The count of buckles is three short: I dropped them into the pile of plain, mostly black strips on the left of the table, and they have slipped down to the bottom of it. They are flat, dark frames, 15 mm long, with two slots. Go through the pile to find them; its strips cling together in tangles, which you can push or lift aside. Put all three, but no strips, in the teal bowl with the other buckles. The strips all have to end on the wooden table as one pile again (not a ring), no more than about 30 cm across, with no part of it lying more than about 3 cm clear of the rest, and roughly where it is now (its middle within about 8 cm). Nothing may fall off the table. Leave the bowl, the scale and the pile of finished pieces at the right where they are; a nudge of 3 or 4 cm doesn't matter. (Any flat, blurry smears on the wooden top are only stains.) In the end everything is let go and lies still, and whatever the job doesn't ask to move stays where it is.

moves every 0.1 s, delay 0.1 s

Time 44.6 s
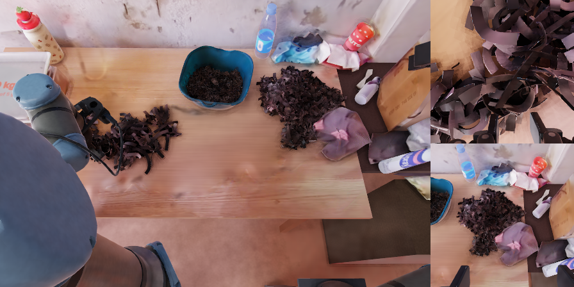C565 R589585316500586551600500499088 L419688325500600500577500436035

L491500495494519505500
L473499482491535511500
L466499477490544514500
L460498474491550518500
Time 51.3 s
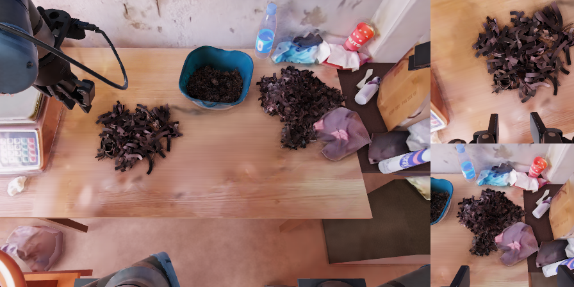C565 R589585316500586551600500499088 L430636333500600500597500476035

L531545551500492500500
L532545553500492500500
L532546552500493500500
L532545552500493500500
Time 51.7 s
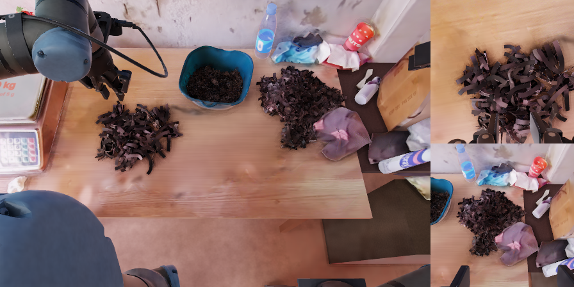C565 R589585316500586551600500499088 L441652351500600500599500485035

L532546552500493500500
L532547551500492500500
L531548549500493500500
L522550534500495500500
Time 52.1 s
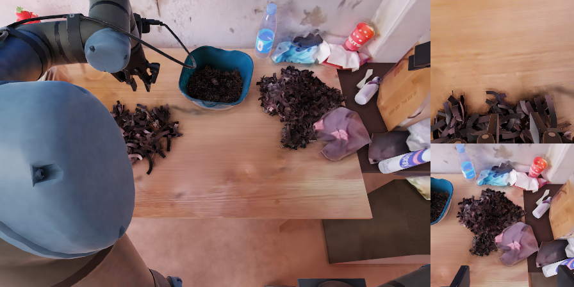C565 R589585316500586551600500499088 L453668370500600500600500495035

L513552520
L504544500
L502535490
L501518472
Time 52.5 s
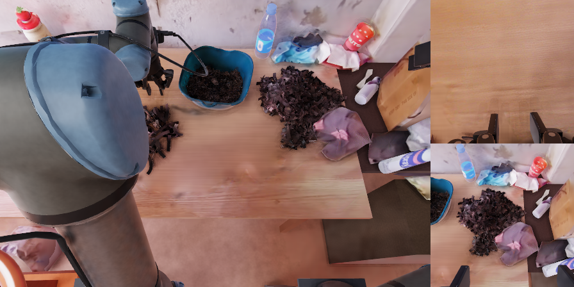C565 R589585316500586551600500499088 L458685376500600500600500498035

L500508461
L500500454
L500499455
L501499460
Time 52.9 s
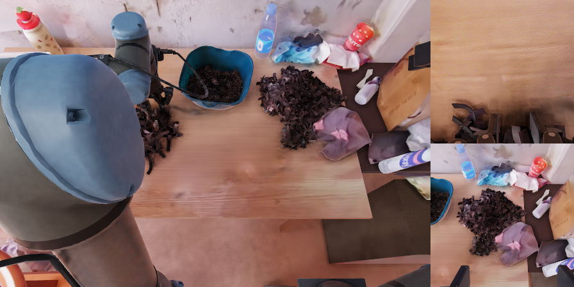C565 R589585316500586551600500499088 L458688363500600500600500498035

L501499464
L500483479
L500468491
L509461496500487500500
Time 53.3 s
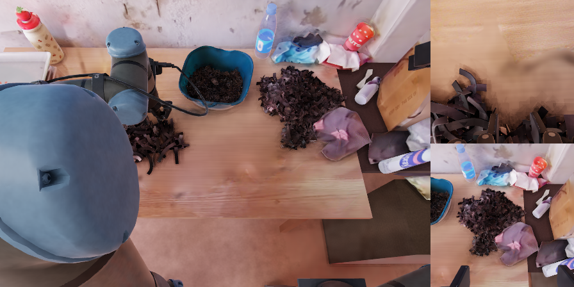C565 R589585316500586551600500499088 L458685351500600500600500498035

L519466493500474500500
L533481488500458500500
L539491486500451500500
L543500484500446500500
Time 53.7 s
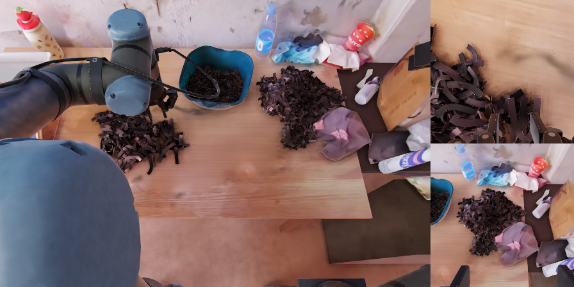C565 R589585316500586551600500499088 L465675348500600500594500533035

L543500483500446500500
L543501484500447500500
L543502484500446500500
L534517487500458500500
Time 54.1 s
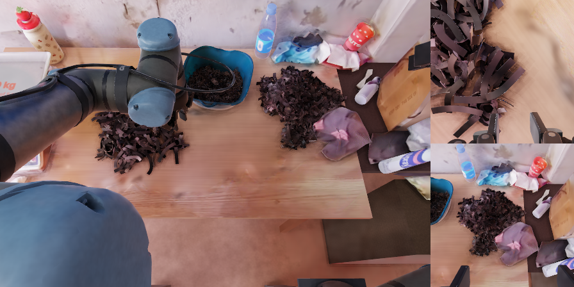C565 R589585316500586551600500499088 L481675342500600500552500586035

L525532490500469500500
L507539495500486500500
L496535499500494500500
L476520503
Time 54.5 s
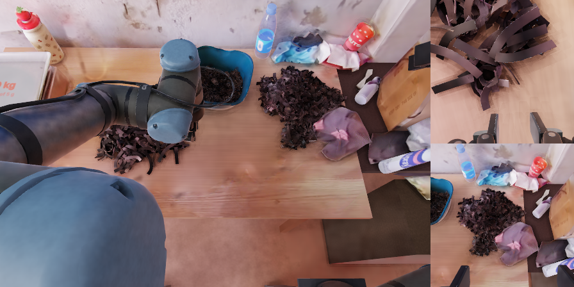C565 R589585316500586551600500499088 L488685339500600500519500598035

L464510505
L454501507
L454500507
L454500507
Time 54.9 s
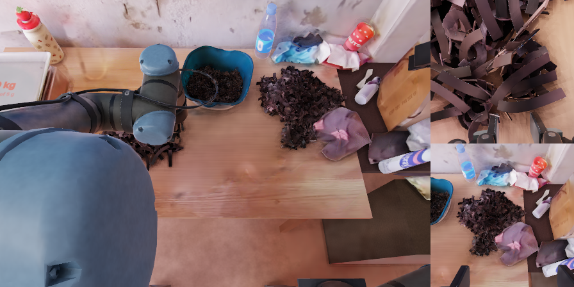C565 R589585316500586551600500499088 L475688342500600500519500598035

L455500507
L455500507
L455500507
L467494505
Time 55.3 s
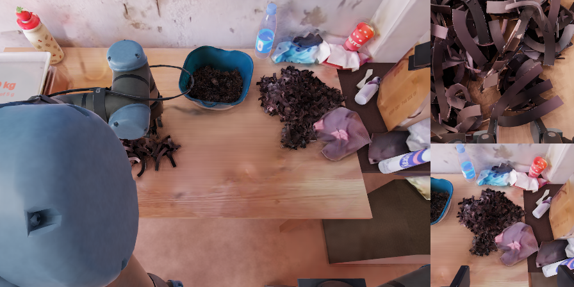C565 R589585316500586551600500499088 L459688345500600500519500598035

L479489504
L492467501500503500500
L495449499500506500500
L496433491500523500500
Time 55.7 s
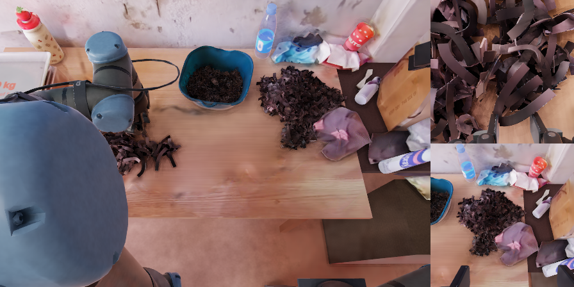C565 R589585316500586551600500499088 L451682346500600500521500598035

L494431485500538500500
L492430480500551501500
L491430480500552501500
L491433480500552500500
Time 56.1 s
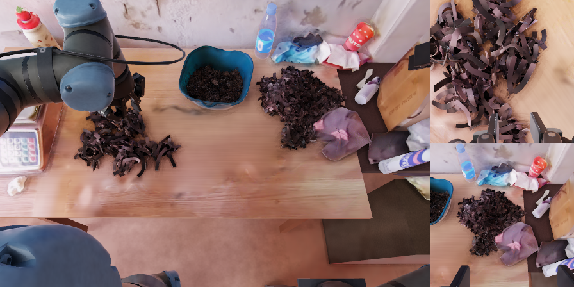C565 R589585316500586551600500499088 L449657340500600500564500577035

L492434481500550500500
L494451486501538500500
L496465490501526500500
L498486496500511500500
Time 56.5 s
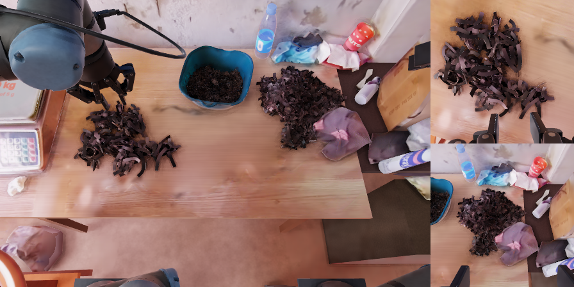C565 R589585316500586551600500499088 L447635334500600500595500531035

L499493499500504500500
hold
hold
hold
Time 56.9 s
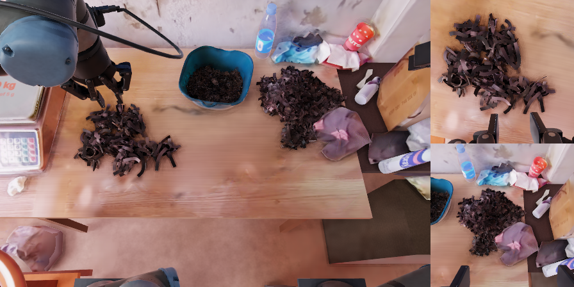C565 R589585316500586551600500499088 L446633334500600500597500525035

hold
L503508503500502500492
L506516506500503500492
L514537513500507500493
L519551518499509500500
L523563522499511500500
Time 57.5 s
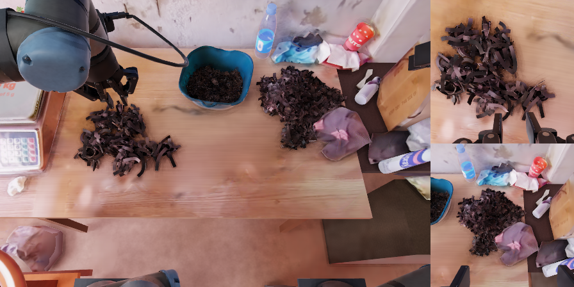C565 R589585316500586551600500499088 L449641337500600501598500520027

L524565524499512500500
L524567524500512500500
L524567523500512500500
L517563516500508500500
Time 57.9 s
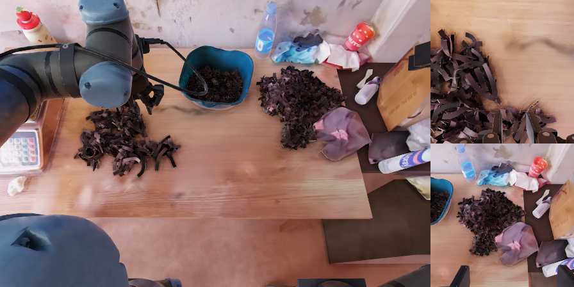C565 R589585316500586551600500499088 L458664346500600500600500505028

L512559510499506500500
L503549500
L499542495
L489524482
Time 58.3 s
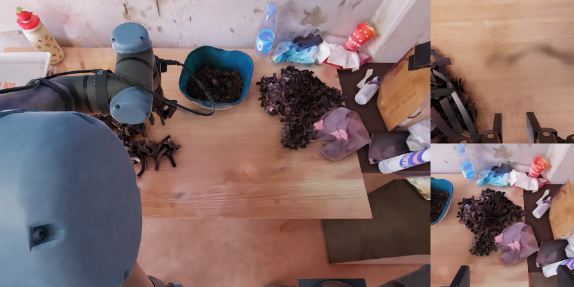C565 R589585316500586551600500499088 L462684349500600500600500498028

L482512473
L483501464
L488500462
L495499460
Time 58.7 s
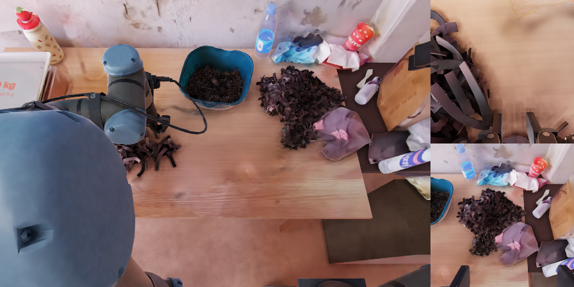C565 R589585316500586551600500499088 L456689339500600499600500498028

L496500460
L499500466
L499500472
L500499485
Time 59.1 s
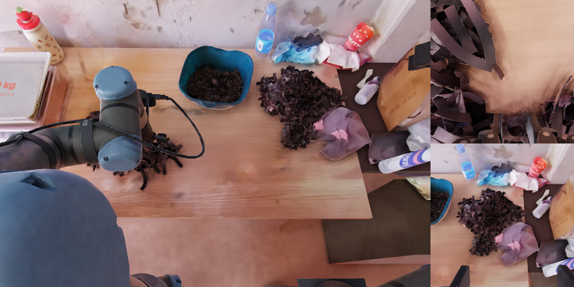C565 R589585316500586551600500499088 L455689326500600500600500498028

L499500494
hold
hold
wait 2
L500500500500500500534
